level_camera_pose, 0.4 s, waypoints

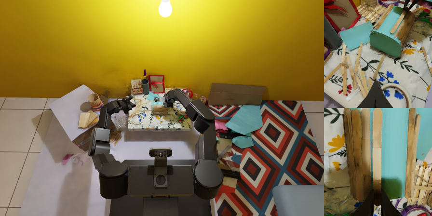R 36 1218 707, -22 96 18, -1 -18 98, 8. L -193 1174 672, 70 59 39, 49 0 -87, 0. Camera 1321, 0 87 49, 100 -1 0
R509805427478596518499482598008 L452794418570559539549500413000

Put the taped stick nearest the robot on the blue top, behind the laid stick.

R509805426478596517499482598003
